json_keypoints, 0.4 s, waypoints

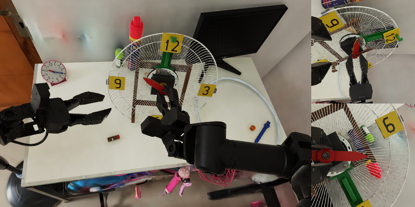R 540 -198 229, 94 2 -33, 29 -52 80, 31. L 476 16 280, 35 -86 -36, -93 -37 0, 45. Camera 158 -11 893, 44 -20 -87, -15 -98 14
{"right": {"points": [426.9, -200.5, 268.8, 532.8, -184.7, 208.9, 547.6, -211.6, 249.9]}, "left": {"points": [434.3, 119.9, 323.0, 446.2, 4.0, 279.5, 506.4, 28.3, 279.7]}}

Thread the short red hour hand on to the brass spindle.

{"right": {"points": [443.6, -202.1, 258.6, 554.2, -196.1, 211.4, 559.9, -206.4, 227.6]}, "left": {"points": [434.3, 120.0, 322.7, 446.2, 4.0, 279.4, 506.6, 28.5, 279.4]}}
